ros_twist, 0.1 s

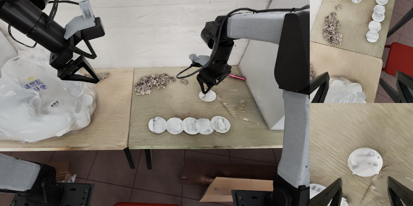R 395 -178 57, -1 0 -100, 68 -73 -1, 66. L 259 183 266, 16 -51 -84, -95 -32 1, 97. Camera -86 5 552, 62 4 -78, 4 -100 -2

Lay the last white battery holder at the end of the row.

right_twist: {linear: {x: 0.000, y: 0.000, z: 0.000}, angular: {x: 0.00, y: 0.00, z: 0.00}}
right_gripper: {position: 0.065}
left_twist: {linear: {x: 0.000, y: 0.000, z: 0.000}, angular: {x: 0.00, y: 0.00, z: 0.00}}
left_gripper: {position: 0.098}
